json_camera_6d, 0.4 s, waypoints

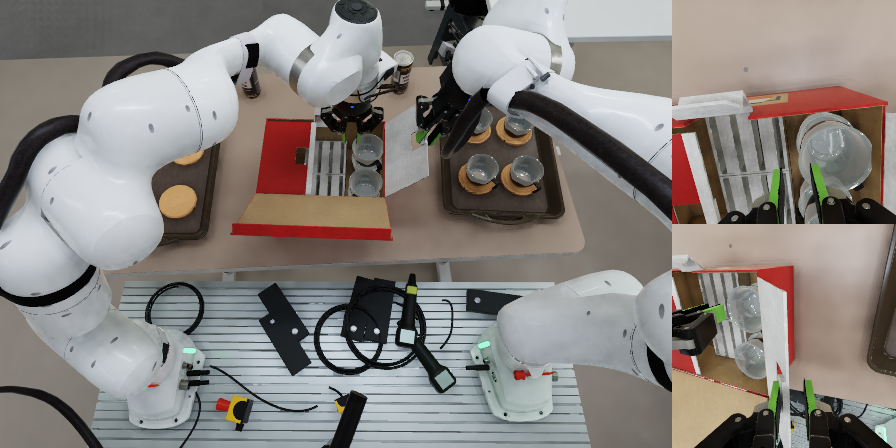R 190 -183 895, -34 48 81, 94 17 29, 25. L 35 -202 982, 1 42 91, 100 3 -3, 28. Camera 959, -1 -42 -91
{"right": {"position": [0.190, -0.183, 0.895], "rotation": [0.003, -0.861, 0.508, 0.942, 0.173, 0.288], "gripper": 0.025}, "left": {"position": [0.035, -0.202, 0.982], "rotation": [0.036, -0.906, 0.421, 0.999, 0.027, -0.028], "gripper": 0.028}}

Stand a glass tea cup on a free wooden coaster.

{"right": {"position": [0.190, -0.183, 0.895], "rotation": [0.003, -0.861, 0.509, 0.942, 0.173, 0.288], "gripper": 0.024}, "left": {"position": [0.043, -0.186, 1.010], "rotation": [0.036, -0.907, 0.419, 0.999, 0.028, -0.024], "gripper": 0.027}}
